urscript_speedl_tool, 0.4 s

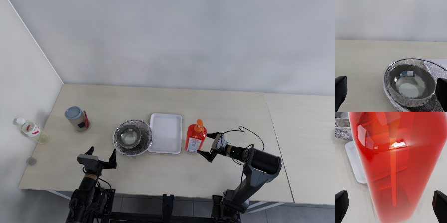R 196 940 411, -77 43 47, 52 0 86, 100. L -283 854 336, 13 23 96, 99 -3 -13, 100. Camera 1055, 1 84 54, 100 -1 0

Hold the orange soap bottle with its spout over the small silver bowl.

speedl(in_tool([0.023, -0.003, 0.066, 0.02, 0.11, 0.01]), a=5) # right
rq_move(0) # right
speedl(in_tool([0.000, 0.000, 0.000, 0.00, 0.00, 0.00]), a=5) # left
rq_move(0) # left
